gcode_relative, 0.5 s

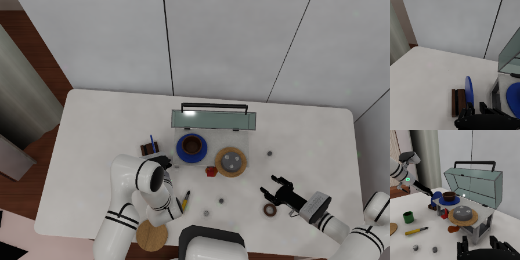R 320 -226 151, 64 64 -43, 71 -71 0, 50. L 421 157 121, 68 18 -71, 26 -97 -1, 19. Camera 35 32 1284, 39 -1 -92, 0 -100 1

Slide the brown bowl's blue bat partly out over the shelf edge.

T1 G91 G1 X0.0 Y0.0 Z0.0 A0.0 B0.0 C0.0 S50.8
T2 G91 G1 X-27.9 Y-18.8 Z5.8 A-30.9 B-5.8 C0.5 S30.5
